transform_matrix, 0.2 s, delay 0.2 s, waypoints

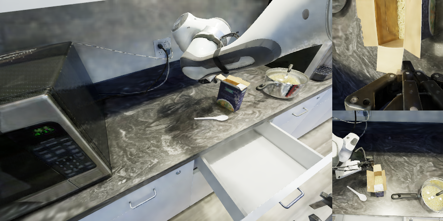R 757 -1 113, 2 -59 -81, -3 81 -59, 0. Camera 327 460 464, 69 -29 -66, -46 -88 -9
matrix: -0.999 -0.034 0.020 0.757 -0.039 0.809 -0.587 -0.001 0.004 -0.587 -0.809 0.113; gripper: 0.000

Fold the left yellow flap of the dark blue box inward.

matrix: -0.999 -0.039 0.017 0.750 -0.043 0.871 -0.489 -0.003 0.004 -0.490 -0.872 0.145
